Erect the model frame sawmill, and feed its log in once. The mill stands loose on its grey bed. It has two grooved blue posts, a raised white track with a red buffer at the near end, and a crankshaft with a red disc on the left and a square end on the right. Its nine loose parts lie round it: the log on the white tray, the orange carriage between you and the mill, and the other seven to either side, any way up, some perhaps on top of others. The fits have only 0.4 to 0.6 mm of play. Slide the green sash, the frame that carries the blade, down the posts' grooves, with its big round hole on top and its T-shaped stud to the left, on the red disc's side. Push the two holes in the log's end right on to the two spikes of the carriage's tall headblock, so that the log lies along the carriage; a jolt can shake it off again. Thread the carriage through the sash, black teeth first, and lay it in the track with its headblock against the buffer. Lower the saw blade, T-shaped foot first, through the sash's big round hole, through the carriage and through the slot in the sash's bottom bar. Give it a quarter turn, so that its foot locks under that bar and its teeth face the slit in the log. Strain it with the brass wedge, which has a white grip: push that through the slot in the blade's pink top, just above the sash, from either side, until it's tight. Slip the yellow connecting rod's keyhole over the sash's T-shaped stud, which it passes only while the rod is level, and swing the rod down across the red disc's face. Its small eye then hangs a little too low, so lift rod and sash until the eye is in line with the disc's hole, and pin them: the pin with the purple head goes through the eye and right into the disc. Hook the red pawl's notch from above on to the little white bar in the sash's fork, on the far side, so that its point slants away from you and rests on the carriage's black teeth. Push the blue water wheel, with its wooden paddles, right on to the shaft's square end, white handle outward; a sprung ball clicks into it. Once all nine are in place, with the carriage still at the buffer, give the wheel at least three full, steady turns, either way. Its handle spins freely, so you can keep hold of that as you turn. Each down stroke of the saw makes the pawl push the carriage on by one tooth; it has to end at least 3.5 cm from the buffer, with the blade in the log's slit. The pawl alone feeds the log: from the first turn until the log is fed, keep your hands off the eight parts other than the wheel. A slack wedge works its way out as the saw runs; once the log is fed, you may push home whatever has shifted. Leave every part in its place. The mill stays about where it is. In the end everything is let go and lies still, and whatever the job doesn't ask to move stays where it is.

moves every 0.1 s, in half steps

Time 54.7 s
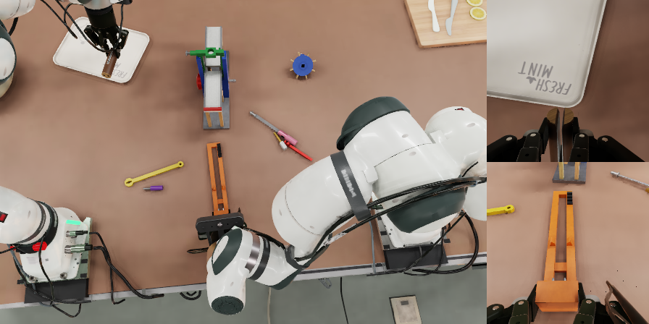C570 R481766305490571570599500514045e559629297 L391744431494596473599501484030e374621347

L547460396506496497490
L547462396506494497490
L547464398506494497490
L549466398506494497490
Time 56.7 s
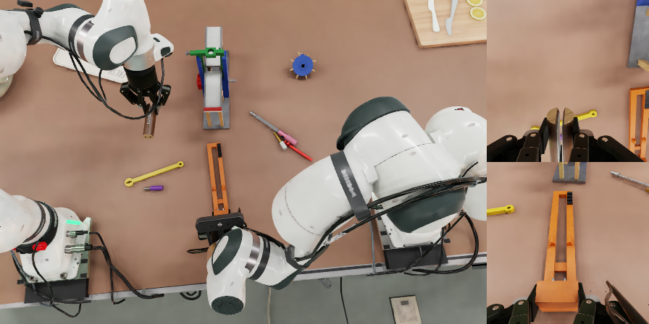C570 R481766305490571570599500514045e559629297 L432730370497596474600503497030e371601309

L556500417507492495490
L557504419506492497490
L561508421506492497490
L561510423506492497490
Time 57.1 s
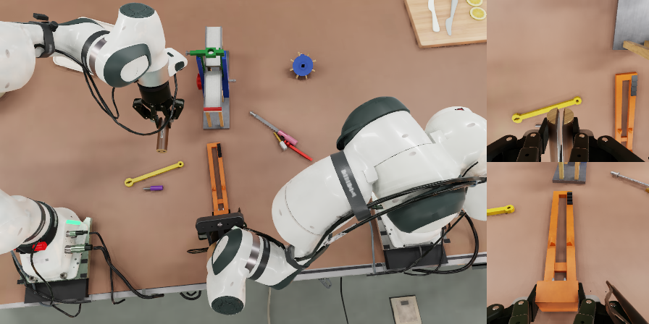C570 R481766305490571570599500514045e559629297 L441731361497597474600503500030e372601307

L563516425507492495490
L565524429507492495490
L564528433506492497490
L568538438504492496490
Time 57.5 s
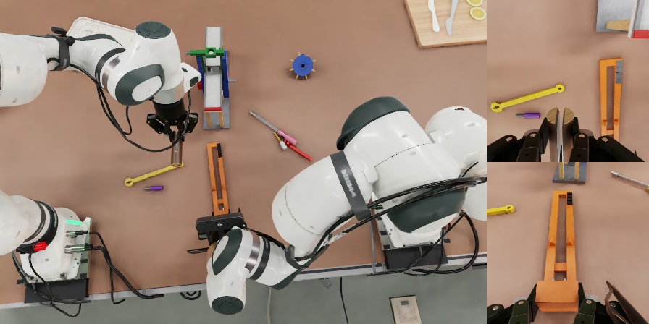C570 R481766305490571570599500514045e559629297 L452733350498597476600503503030e375601306

L571546442504492496490
L573550448502492496490
L576556455502492496490
L580560461500492496490
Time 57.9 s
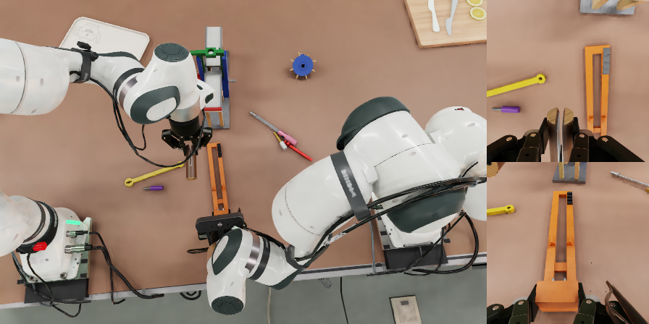C570 R481766305490571570599500514045e559629297 L461739343499597477600502506030e381603309

L577560467502492496490
L575568473502492498490
L568570478502492498490
L560568483504494498490
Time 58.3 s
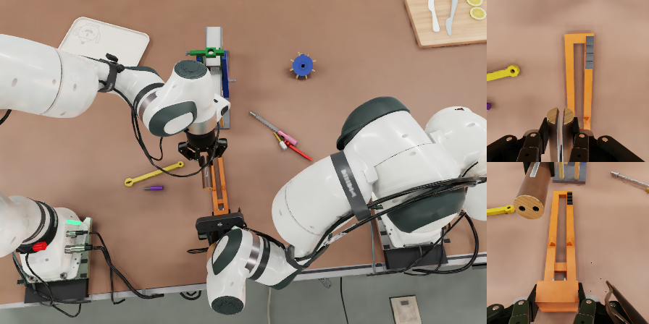C570 R481766305490571570599500514045e559629297 L471749338501597476599502511030e389607315

L543550492
L531544491
L521536492506498499490
L517530489506498499490
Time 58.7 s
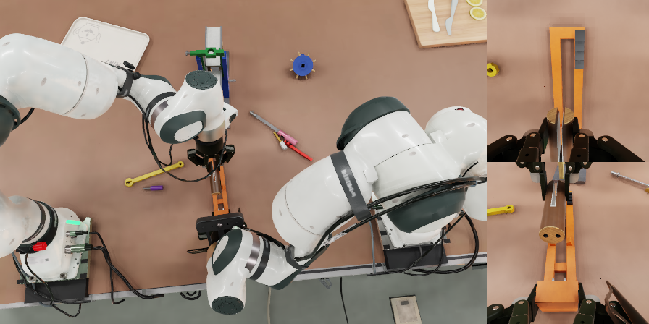C570 R481766305490571570599500514045e559629297 L475756336501597475599502512030e394611319

L513528489506498499490
L511522491506500499490
L509518493506500497490
L509516493506502497490
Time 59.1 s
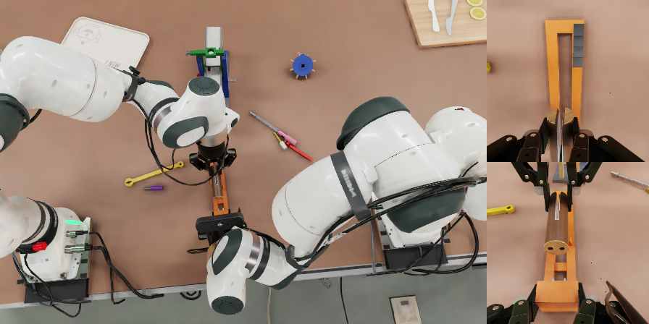C570 R481766305490571570599500514045e559629297 L476759335501597475599503513030e396613320

L507516493506502497490
L505518490506502499490
L505518490506502499490
L505512492506500499490
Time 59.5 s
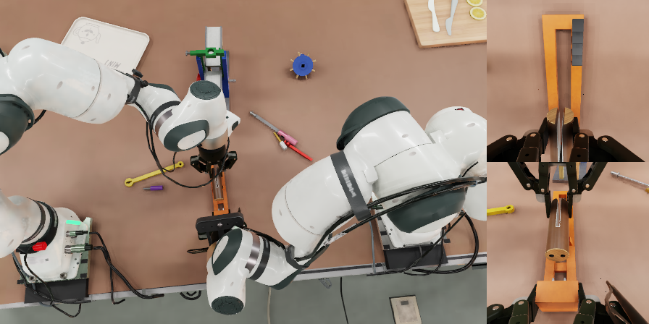C570 R481766305490571570599500514045e559629297 L477761334501597475599503513030e397614321

L504508496506500497490
L504504500506500497490
L504500500506502497490
L502500500506502497490
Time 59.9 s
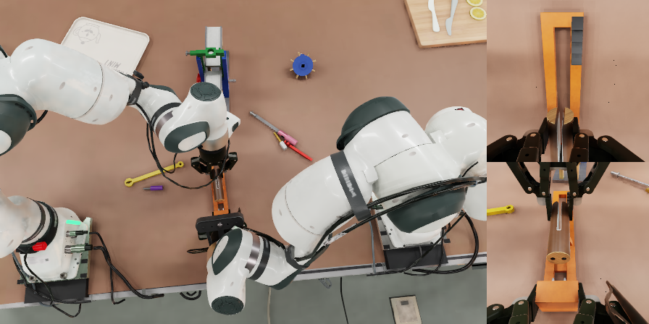C570 R481766305490571570599500514045e559629297 L477762333501597476599502513030e398614321

L502500500506502499490e499496494
L500502498506502499490e499496494
L496502496e499496494
L494502497e499496494
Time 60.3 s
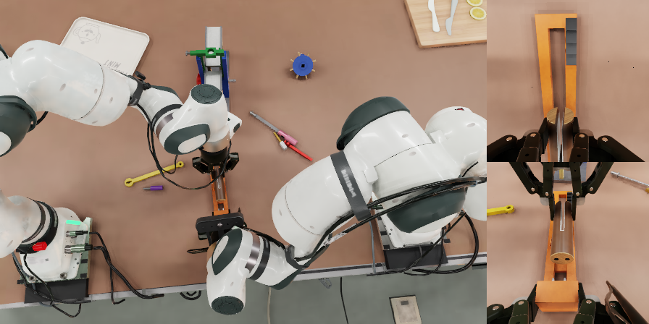C570 R481766305490571570599500514045e559629297 L478762333502597478599501512030e398614321

L492502497
L492500501
L494498503
L496496504
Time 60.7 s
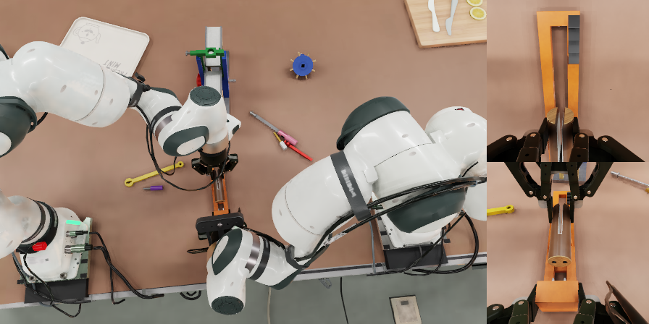C570 R481766305490571570599500514045e559629297 L477763333502598478599501512030e398614320

L498496504
L498494502
L498494500
L500494500
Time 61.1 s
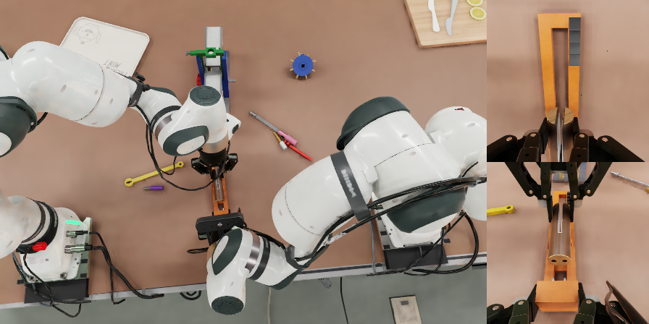C570 R481766305490571570599500514045e559629297 L477763333501598478599501513030e398614320

L498494500
L498496500
hold
hold
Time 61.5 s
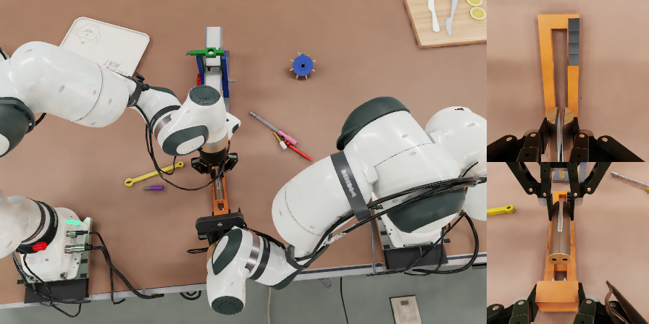C570 R481766305490571570599500514045e559629297 L477762333502598479599501512030e398614320

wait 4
L501504492500498500490
L501508486500498498490
L502510480
L504512476501496494490
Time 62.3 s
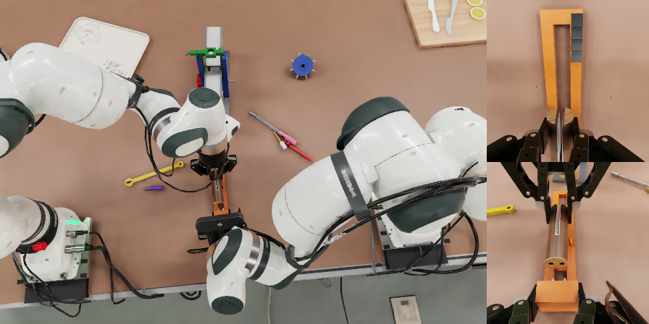C570 R481766305490571570599500514045e559629297 L477763332501598479599501512030e398614320

L506510480501496494490
L507506485500496496490
L507502487
L505502486
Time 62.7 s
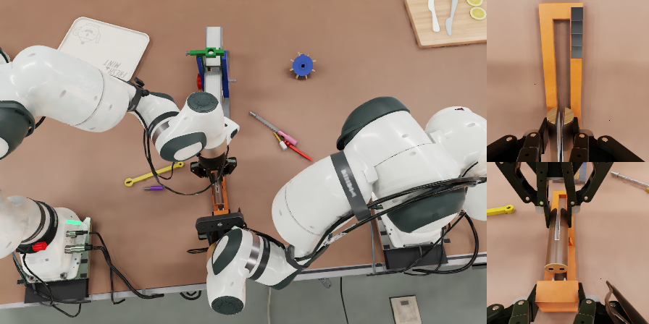C570 R481766305490571570599500514045e559629297 L477764331502598480599500512030e398614319

L505502488
L505502488
L505502488
L505502488
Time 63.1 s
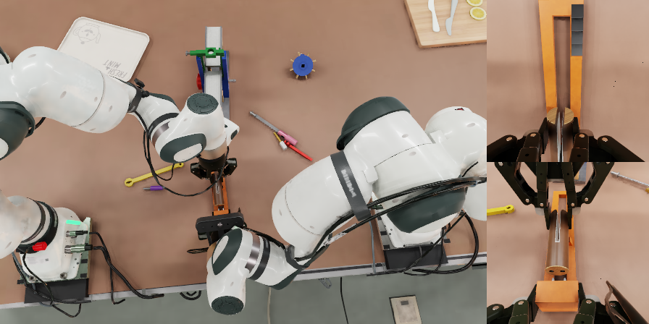C570 R481766305490571570599500514045e559629297 L477764330503598480599500513030e399614319

L505500490
L505500490
L505500492
L505500494
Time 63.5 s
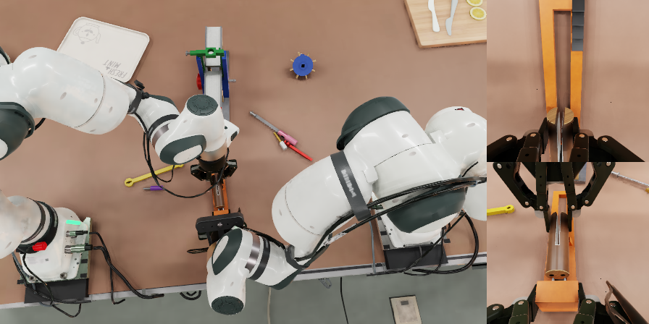C570 R481766305490571570599500514045e559629297 L477764329503598479599500513030e399614319

L504500496
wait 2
L502500498
L502500496
L503500494
L501500492
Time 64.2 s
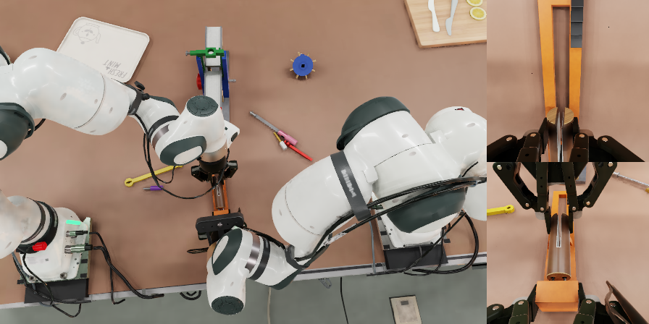C570 R481766305490571570599500514045e559629297 L478764328504598479599499514030e399614319

L501500492
L501500492
L501500492
L501500492
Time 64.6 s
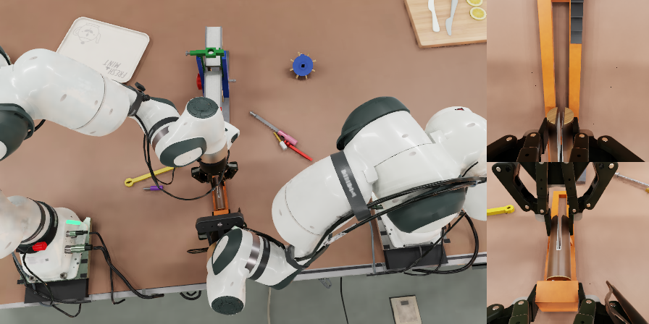C570 R481766305490571570599500514045e559629297 L478764327504598479599499514030e399614318

L501500492
L501500492
L501500492
L501500492
L501500494
L501500494
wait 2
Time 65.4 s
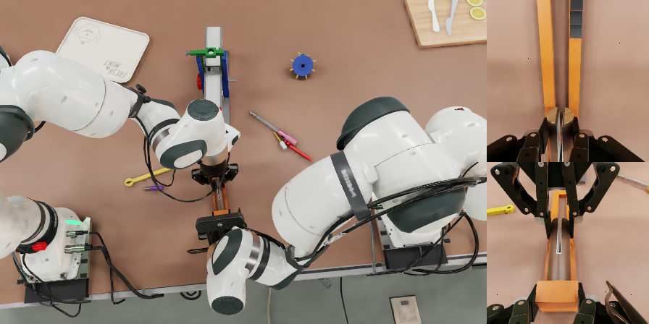C570 R481766305490571570599500514045e559629297 L478764326504598479599499514030e399614318

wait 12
L498500500498500500490
L500502496496500500490
L501502494
L503502490494502499490
L503504488492502499490
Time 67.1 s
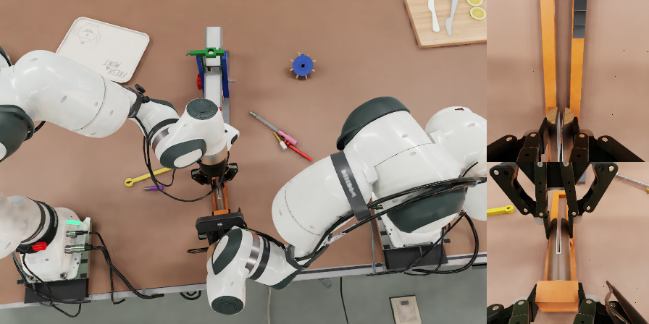C570 R481766305490571570599500514045e559629297 L478764326504598478599499515030e399614318

L505504484490502499490
L505504486492504499490
L505504486492504499490
L507504487494506499490
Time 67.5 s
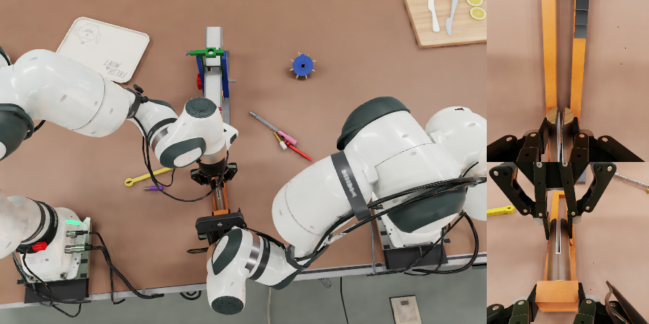C570 R481765305490571570599500514045e559629297 L478764326505597477599499516030e399614318

L507504487494506499490
L507504487494506499490
L507504489494504499490
R502502502 L505504490
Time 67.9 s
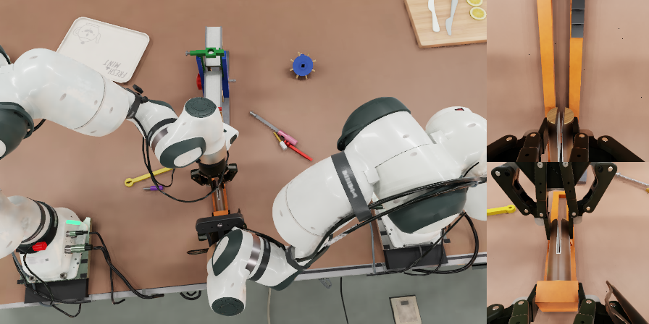C570 R481765305490571570599500514045e559629297 L478764325505597476599499515030e399614319

R502502504 L505504492
R501502506 L505502492
R503502506 L505502494
R503502506 L505502494
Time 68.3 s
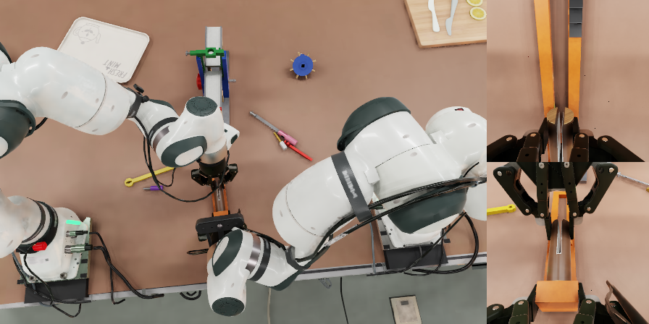C570 R481765304490571570599500514045e559629297 L478765325504597475599499514030e399614320

R501502506 L505502494
R501502506 L505500494
R501502506 L503500494
R501502506 L503500494
R501502506 L503500494500500500514
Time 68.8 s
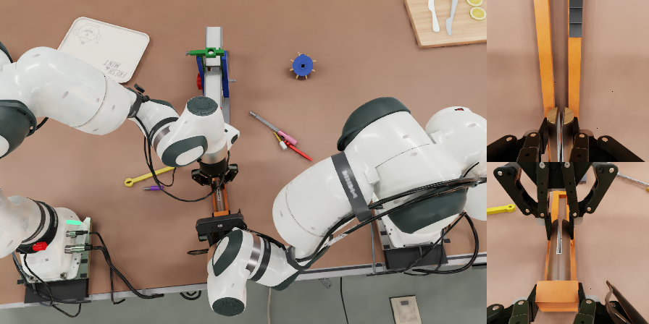C570 R481766304490571570599500514045e559629297 L478765325504597474599499514030e399615320

R501502506 L503500494500500500514
R501502506 L503500494500500500514
R500500504 L502500498502500500508
L499502512
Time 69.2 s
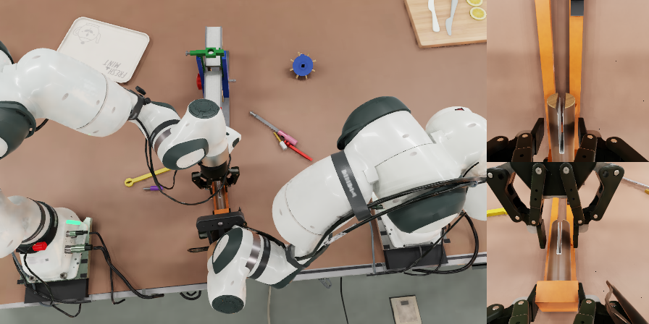C570 R481766306490571570599500514045e559629297 L479764322504596473599499513043e399615320

R499500494 L496504518
R499500494 L496504518
R499500494 L499502516
R499500494 L499502510
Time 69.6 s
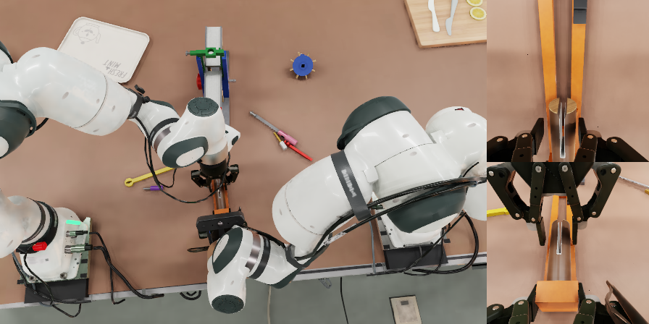C570 R481766306490571570599500514045e559629297 L478765324504596474599500514044e399615320

R499500494 L502502504
R499500494
R499500494
R498500496
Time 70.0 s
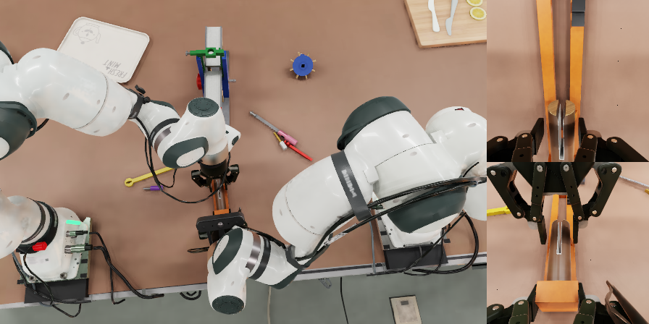C570 R481766306490571570599500514045e559629297 L479765324504596474599499514044e399615320

L500480504
L498458504
L495440508
L489422509
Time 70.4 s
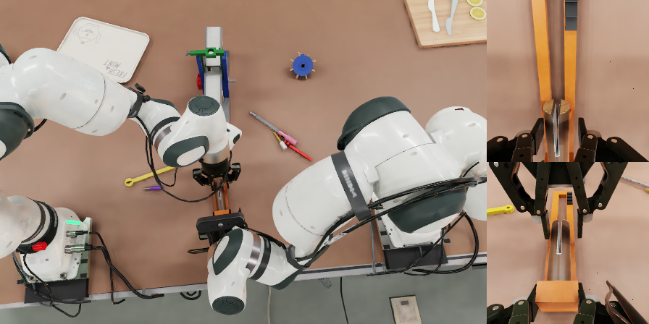C570 R481766305490571570599500514045e559629297 L480762325505597475599498514044e398613318

L483414515
L478414520498500500500
L471424532
L466434539496498498500
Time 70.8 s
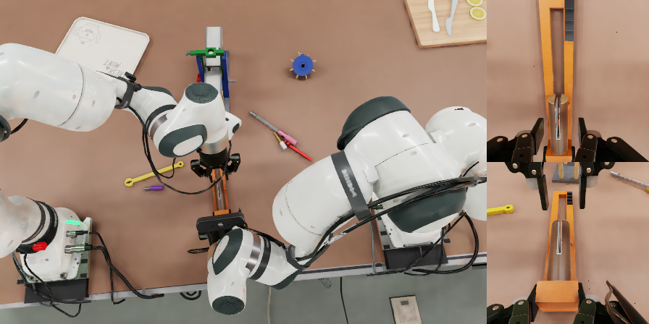C570 R481766305490571570599500514045e559629297 L480752329505597477599498514044e393609315

L464444543494500495500
L464448545495502493500
L460452543495502493500
L458452542495502493500
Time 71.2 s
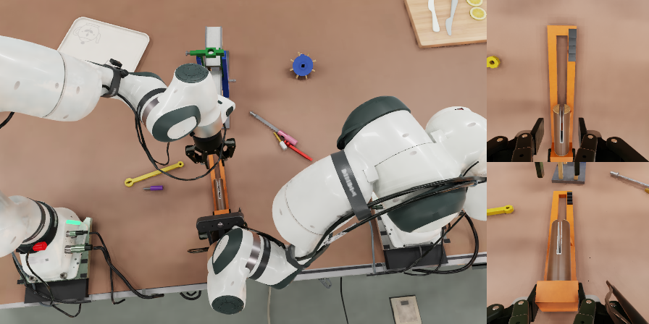C570 R481766305490571570599500514045e559629297 L477746336507597477599496515044e389607314

L458452540495502493500
L458450540495504491500
L456452540495504491500
L454452540497504490500
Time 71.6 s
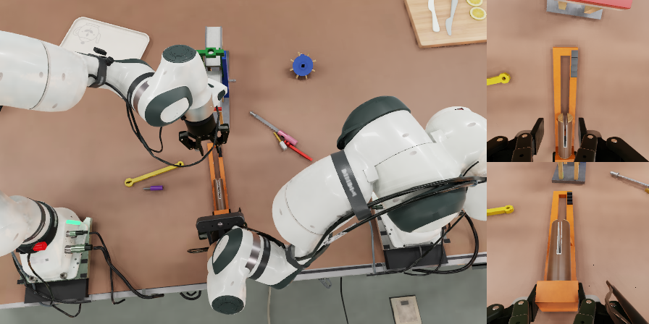C570 R481766305490571570599500514045e559629297 L473741346511597477599493515044e384605313

L454454540497502490500
Re503502488 L452454538497502490500
R498474496504500500490e513490485 L449456536495502490500
R499446494508500501490 L449458536495504490500
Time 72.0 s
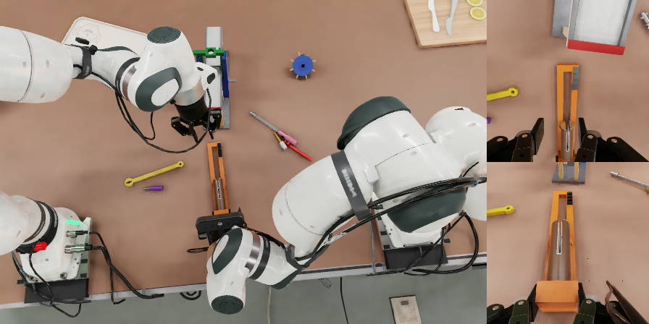C570 R481765305490571570599500513045e560629297 L469736355515596478598488515044e381604312

R501418494512500501490 L447460535497504490500
R502394496514498501490 L449460534497504490500
R506382505512500499490 L449460534497502488500
R507380515508500497490 L447460531497502486500
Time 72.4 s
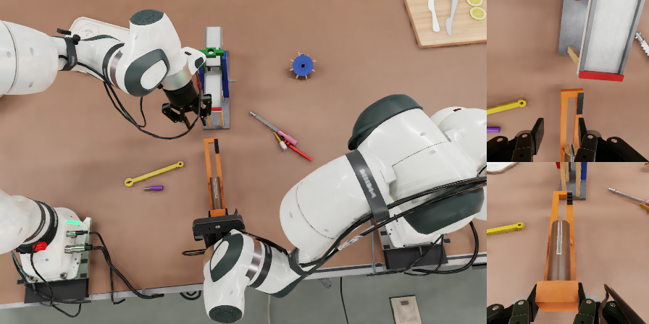C570 R479755304489568573599503513045e563626296 L465732362518596478598485515044e378603311

R510392521507500495490 L450464526497502488500
R512396527505500492490 L445464529499504486500
R515400531503502492490 L443460533499504484500
R517410534501502492490 L445462531499504484500
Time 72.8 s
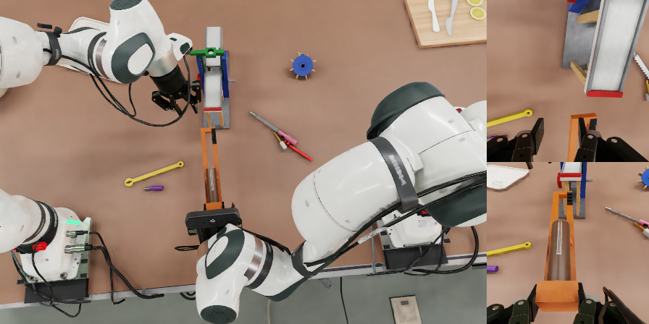C570 R477739306490567574599503511045e569619298 L458728371524595480597479514044e374602310

R517410538501502492490 L437458537502504482500
R516408542501502492490 L434456538502504480500
R516412542501502492490 L433456536502504480500
R514412547499502492490 L429454536504504480500
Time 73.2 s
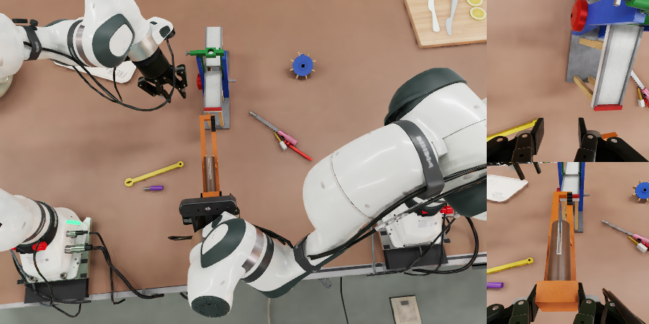C570 R477726311492567574600502509045e574615301 L450723381530594482595472513044e370601308

R513414553499502492490 L429452536506504478500
R511418555499502492490 L433454532506504478500
R508434563499502492490 L431452532508504477500
R508450569497502494490 L429450530510504475500
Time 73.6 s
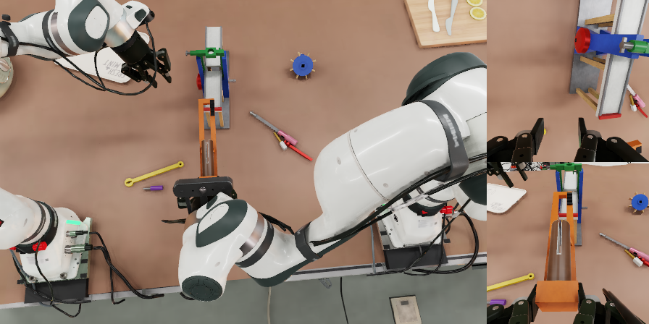C570 R476716318494568573600502506045e579611304 L440718390538592487592464511044e366600306

R506464569497502494490 L431450526510504475500
R506490573497502494490 L428448524512504475500
R504514573497502494490 L428444522512504475500
R502528568495500493490 L432444520514504477500
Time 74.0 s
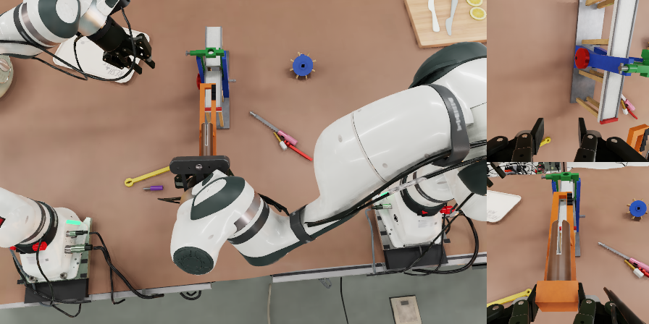C570 R475713329497569573600501503045e580610307 L429712398546589493589455508044e362599303

R505538561497498494490 L432440518516504475500
R503542553497498494490 L434440514516504475500
R502542542499496494490 L441442511516504477500
R501532530499496494490 L456454500514504481500
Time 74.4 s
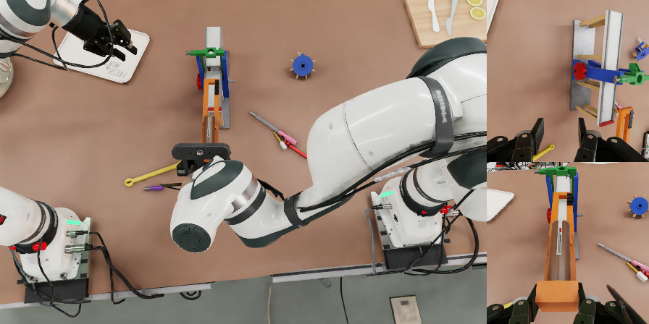C570 R475719336499570571600500501045e578611309 L419705404553585499585447504044e359598299

R499528530500494496490 L477468490509504485500
R499524532502494496490 L494480481505504488500
R501524536502494496490 L502486478503504490500
R501522538502494496490 L504490478501504492500
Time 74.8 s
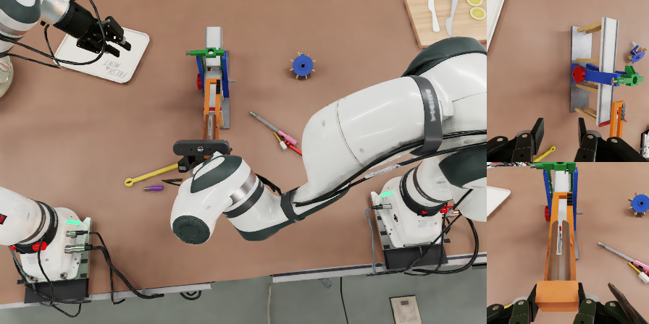C570 R476723339500571570600500500045e577612310 L417703405554584501584446503044e357598297

R499520536502492496490 L504488478501504492500
R498514528504492498490 L504488480501504492500
R498512524504492498490 L502490482501504494500
R500510522504492496490 L499492488
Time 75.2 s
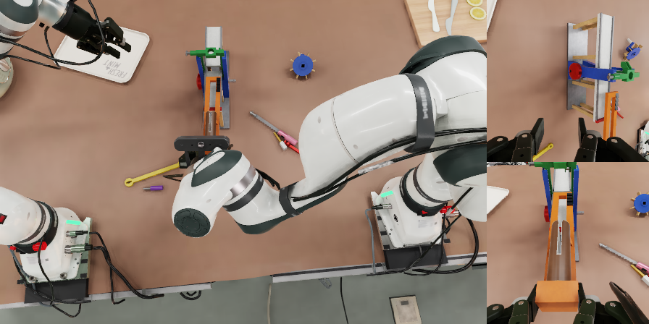C570 R475725342500571570600500500045e576612311 L417702403557582500582443502044e357598296

R500512524504494498490 L499494492
R500512526504494498490 L502498496
R500512526502494498490
R498510522502494498490 L502502502
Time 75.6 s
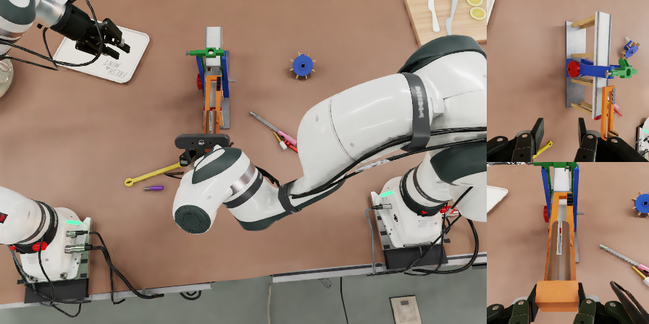C570 R475726344500571570600500500045e575612311 L417701402557582500582443501044e357598294

R499506516504494498490 L502504504
R499502512504492498490 L500502504
R499502510504492498490 L500502504
R499502510504492498490 L500502504
